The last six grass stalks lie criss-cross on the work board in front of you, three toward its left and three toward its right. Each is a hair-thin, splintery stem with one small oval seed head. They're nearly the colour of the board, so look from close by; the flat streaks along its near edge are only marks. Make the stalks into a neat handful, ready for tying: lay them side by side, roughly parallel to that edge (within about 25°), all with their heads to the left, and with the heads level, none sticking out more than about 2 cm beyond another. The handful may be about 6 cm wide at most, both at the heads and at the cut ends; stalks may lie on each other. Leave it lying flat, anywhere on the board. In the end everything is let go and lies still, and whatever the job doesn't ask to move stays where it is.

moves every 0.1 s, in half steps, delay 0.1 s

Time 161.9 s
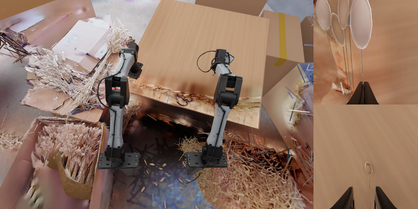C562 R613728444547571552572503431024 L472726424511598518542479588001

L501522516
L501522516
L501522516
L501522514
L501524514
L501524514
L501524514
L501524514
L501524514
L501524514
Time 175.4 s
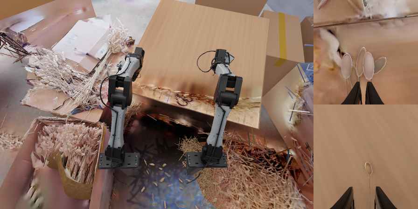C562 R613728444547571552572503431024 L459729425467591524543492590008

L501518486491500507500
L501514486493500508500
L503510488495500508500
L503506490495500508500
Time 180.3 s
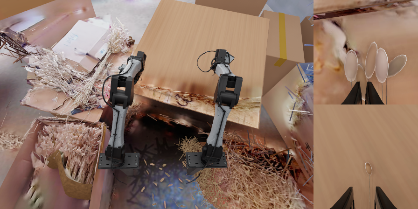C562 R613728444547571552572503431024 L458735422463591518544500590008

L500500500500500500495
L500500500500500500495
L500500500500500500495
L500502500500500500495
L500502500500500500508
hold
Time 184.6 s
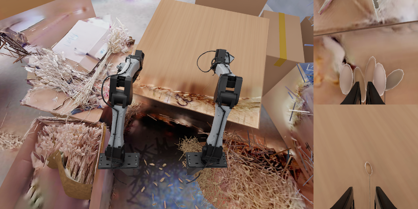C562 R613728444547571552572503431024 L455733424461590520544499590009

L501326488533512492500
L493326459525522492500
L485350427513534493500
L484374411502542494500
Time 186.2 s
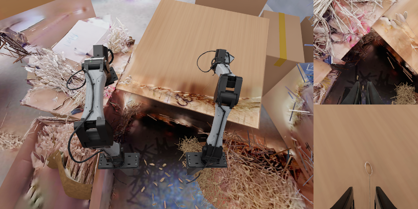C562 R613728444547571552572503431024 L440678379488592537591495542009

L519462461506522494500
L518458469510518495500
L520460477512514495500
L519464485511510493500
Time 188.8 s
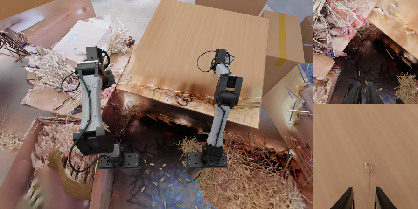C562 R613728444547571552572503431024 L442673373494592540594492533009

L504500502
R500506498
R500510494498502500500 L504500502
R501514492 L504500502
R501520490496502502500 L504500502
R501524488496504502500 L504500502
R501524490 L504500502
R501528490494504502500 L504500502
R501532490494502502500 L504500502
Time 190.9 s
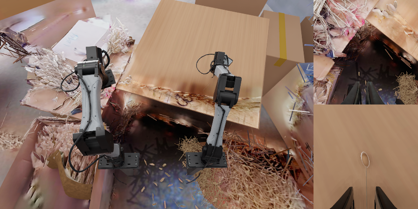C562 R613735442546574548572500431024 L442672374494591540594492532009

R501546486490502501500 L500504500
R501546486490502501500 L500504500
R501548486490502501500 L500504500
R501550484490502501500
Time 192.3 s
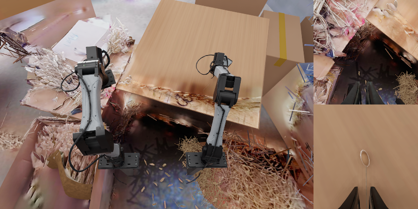C562 R613736442547574548572500430006 L442672373494591540594492532009

R500502498500500500495
hold
hold
hold
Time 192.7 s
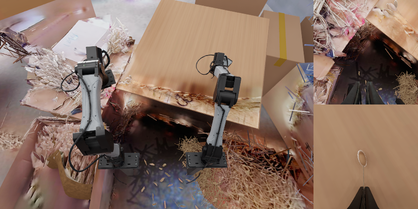C562 R613736442547574549572500430002 L442672373494591540594492532009

hold
R500492498
R500480498498500502499
R496454498
R494426498
R486408497
R480394499
R480398501
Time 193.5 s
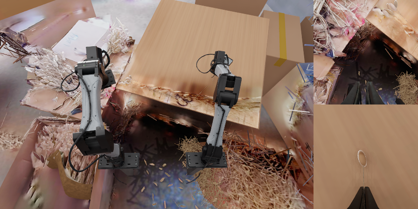C562 R613731441546576546572499430002 L442672373494592540594492532009

R478412502
R480438501
R484456499
R490462499
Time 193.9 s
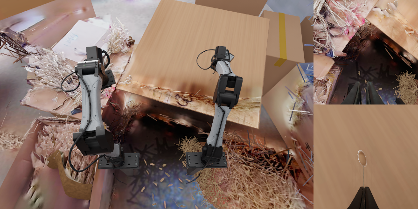C562 R610725441545576547572500431002 L442673373494592540594492532009

R494460502
R494458504
R494458506
R494458506
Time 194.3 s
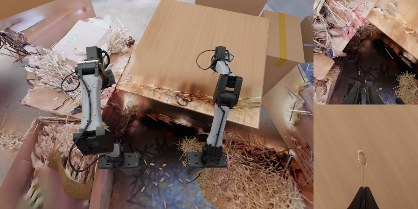C562 R610725441545577546572499430002 L442673373494592540594492532009

R496458506
R496462506
R498464506
R498464506
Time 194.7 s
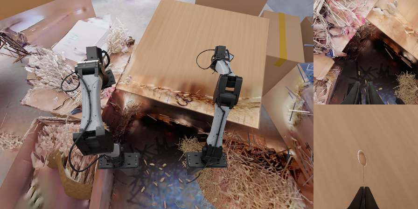C562 R610724441545576546572499430002 L442673373494592540594492532009

R498464506
R498464506
R498464506
R498468506
R498478504
R498492500
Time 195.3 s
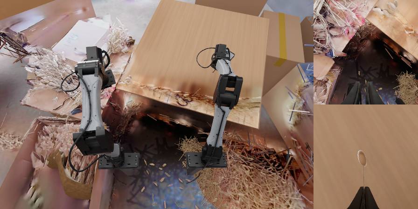C562 R610720442546575548572500430002 L442673373494592540594492532009

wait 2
R478498496498492500499
R458498495498486500499
R421500488498470500499
R389504488498456500499
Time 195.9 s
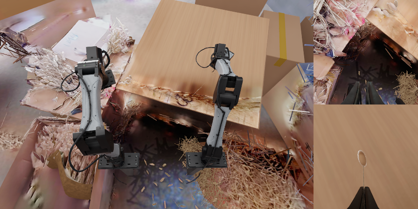C562 R606719440545575549574499433002 L442673373494592540594492532009

R356506490498442498499
R336502495500432498499
R326502494502426498499
R322500494504424498499
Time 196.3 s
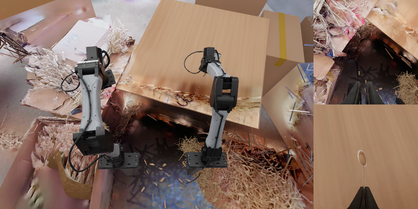C562 R581719436530576557590497458002 L442673373494592540594492532009

R326502492504424498499
R326502492504424498499
R324504488504424500499
R323504486502424500499
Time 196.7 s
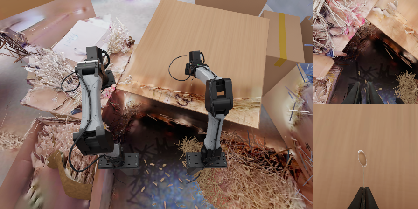C562 R554719434508576565600496493002 L442673373494592540594492532009

R323506482502424500499
R321504479502422498499
R321504479502422498499
R319502481504422500499
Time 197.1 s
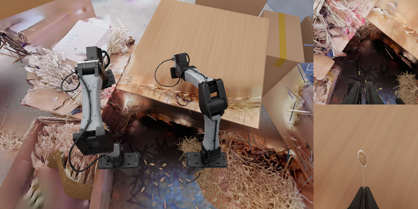C562 R527717430486575564596494528002 L442673373494592540594492532009

R319514479500422500499
R322540472494422496499
R326560464490422493499
R327564458489422491499
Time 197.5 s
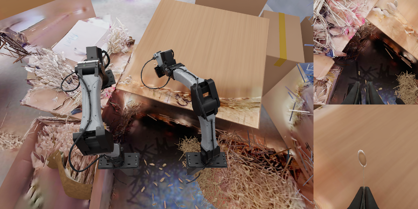C562 R498711429463571560579491560002 L442673373494592540594492532009

R329562456491422491499
R329558454490420493499
R361584454490432493499
R395610457486444493499
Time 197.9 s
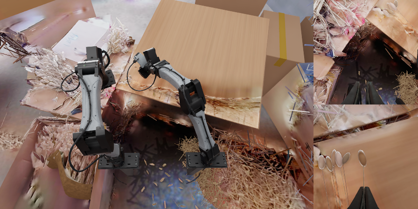C562 R470710426445569546553487584002 L442673373494592540594492532009

R447630462485464491499
R474630474484478493499
R491610481486486495499
R491592485488488497499
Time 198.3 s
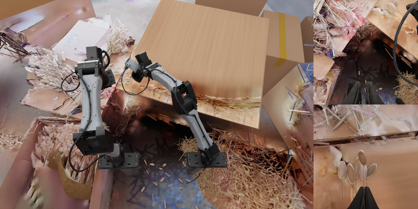C562 R464720422443573538543488589002 L442673373494592540594492532009

R491586487490490499499
R491584487490490499499
R491580485490490499499
R493576485490490499499
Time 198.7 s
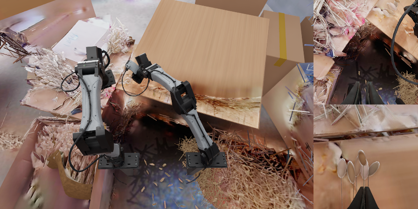C562 R464722423443573537542487590002 L442673373494592540594492532009

R493576483490492499499
R493576483490492499499
R493574483490492499499
R493566485490492499499
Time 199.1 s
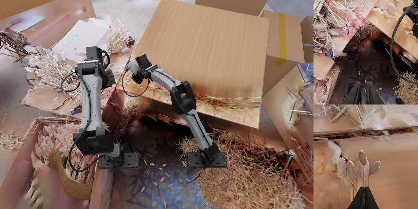C562 R464724423443573537542487590002 L442673373494592540594492532009

R493566485490492499499
R493566483490492499499
R493566483490492499499
R493566483490492499499
R493566483490492499499
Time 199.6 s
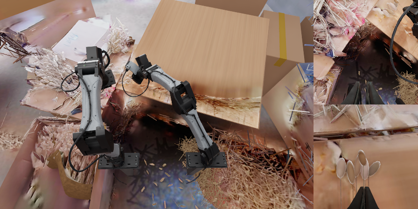C562 R464724423442573537542487590002 L442673373494592540594492532009

R493564483490492499499
R495560486490492499499
R495550488492492499499
R495546488492492499499
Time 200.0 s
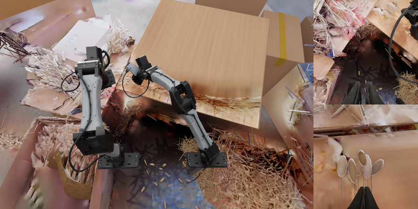C562 R463726422442573536542489590002 L442673373494592540594492532009

R495544490492494499499
R497544490492494499499
R497544490492494499499
R497542490492494499499
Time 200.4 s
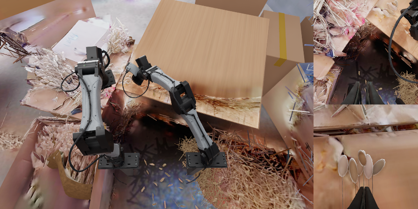C562 R463727422442573536541489590002 L442673373494592540594492532009

R497540490494494500499
R497540490494494500499
R497542490494494500499
R497542490492494499499
R497542490492494499499
R497542490492494499499
R497542490492494497499
R497542490492494497499
R499536492494496498499
R498520494
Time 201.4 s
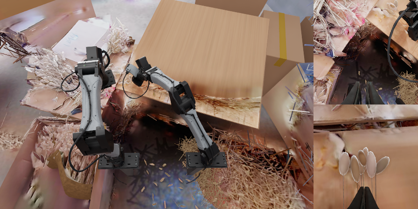C562 R463730421442574534540490591002 L442673373494592540594492532009

R496512496
R496512496
R496512496498496502514 L500500502502500500540
R496512494498496502508 L500500502502498500540
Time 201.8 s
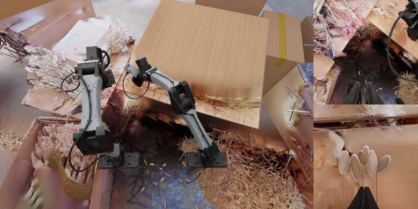C562 R463730421442574534540490591004 L442673373494592540594492532026

R496512496 L500500502502498500540
R496514496 L500496502502500500540
R496514496 L502496502502500500539
R498512496 L502496502502500500520
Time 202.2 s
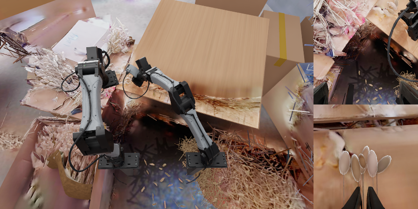C562 R463730421442574533540490591009 L442673373494592539594492532090

R496514496 L500496502502500500505
R498514496 L502496502
R498514496 L502496502
R498512496 L502496502
R498500496 L502496502
R496486496 L502496502
R496456496502498504500 L502496502
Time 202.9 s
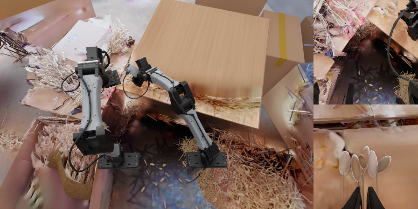C562 R463730421442574533540490591009 L442673373494592539594492532094

R496428498504498506500 L500496502
R525408488502502504500 L503506512502494500500
R554382480500508502500 L504516522500490500500
R596378469498514498500 L509536545498480500500
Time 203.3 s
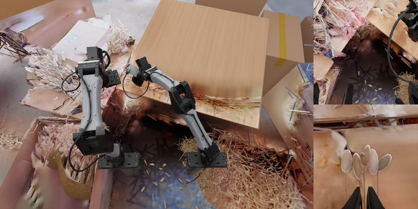C562 R465726419443576532540491591009 L443673374495591540594491533094

R627394463494520494500 L508556561496470502500
R653426465489526487500 L509574579496460504500
R663452463485530483500 L508582591500452506500
R661466457483530481500 L505582599504446506500
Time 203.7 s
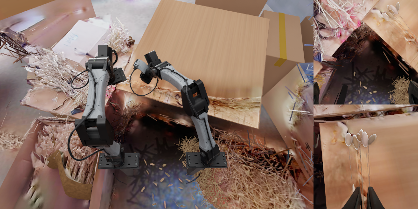C562 R484711413449578535548492587009 L447684385490593535589493545094

R658466449483530481500 L503580600505442508500
R656460447487528481500 L501576602507440509500
R656456447487530481500 L501568606511440511500
R658458445487530481500 L500560608517442511500
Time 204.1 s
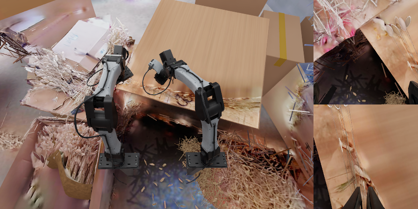C562 R507706406461585536560493580009 L450701399479594528576497565094

R658462443487530481500 L501560604517442513500
R661468439487528479500 L501564600517442513500
R659470435487528479500 L501568598515442515500
R657468435487526479500 L498566584513450515500
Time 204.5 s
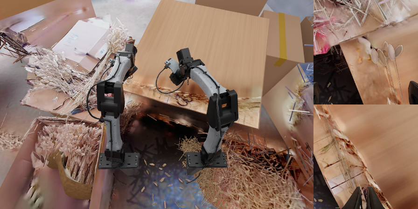C562 R531699400474589538571491569009 L453713417468591527557495582094

R655470433487526479500 L495562568509456515500
R655470431487526479500 L489554539505468512500
R655472427488526477500 L486546523501478512500
R652472424490524477500 L485538507497486510500
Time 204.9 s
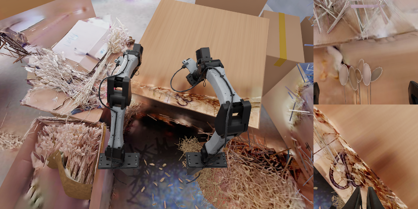C562 R555693394488591539581486557009 L455724427461588526543492590094

R652472424489524479500 L487530509497492510500
R637474427489522481500 L490522505497494508500
R623478432489520481500 L490516505497496508500
R596480443491514485500 L490510501499496508500
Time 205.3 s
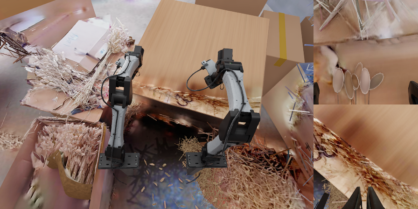C562 R578689386502592538587480545009 L455727428460588525541493591094

R580480451493510487500 L490506501499498508500
R561478460497508490500 L488506497497498508500
R548476467499506490500 L488506495495498510500
R534476474501504492500 L488506493495498510500
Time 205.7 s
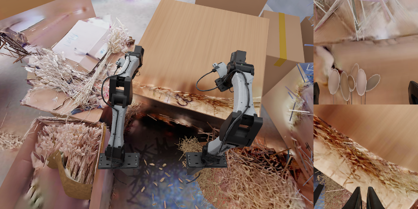C562 R589688381508593535589477540009 L455727429460588526540491591094

R526478478500502494500 L488506493495498510500
R517480481 L488506493495498508500
R511482483 L488508493495498508500
R507484484 L488506493495498508500
